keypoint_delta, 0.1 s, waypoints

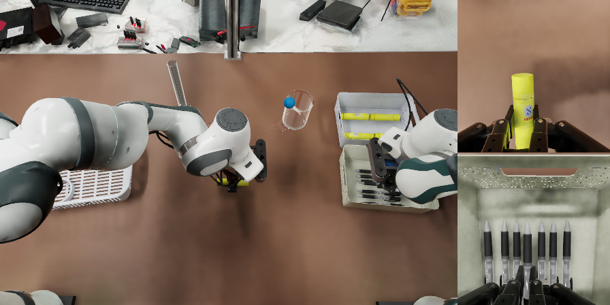R 465 896 374, -1 100 0, 9 0 100, 9. L -2 908 388, 0 100 -1, -1 -1 -100, 24. Camera 937, -2 88 48, 100 2 0

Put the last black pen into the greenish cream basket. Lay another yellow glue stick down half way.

R499514501503500511501500493 L502514501500500525500500479
